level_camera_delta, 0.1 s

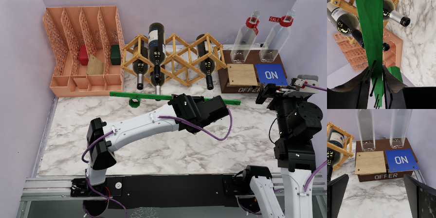R 372 603 424, 11 0 99, 99 0 -11, 83. L 46 679 425, -4 59 80, -7 80 -59, 16. Camera 941, 0 87 49, 100 0 0

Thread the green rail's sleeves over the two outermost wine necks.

R496498500500498500501 L510516512493495494484
